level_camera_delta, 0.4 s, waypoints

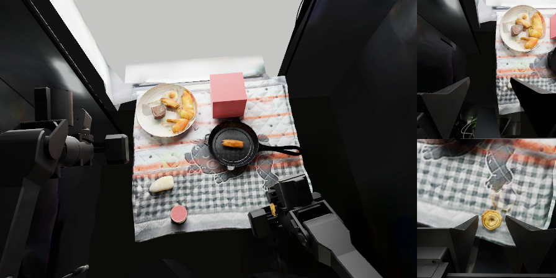R 180 745 123, -10 94 34, 96 0 28, 50. L -270 588 227, -2 94 34, 100 0 8, 75. Camera 765, -1 91 41, 100 1 0

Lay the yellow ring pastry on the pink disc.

R500500500501499499487 L501500500500500500501
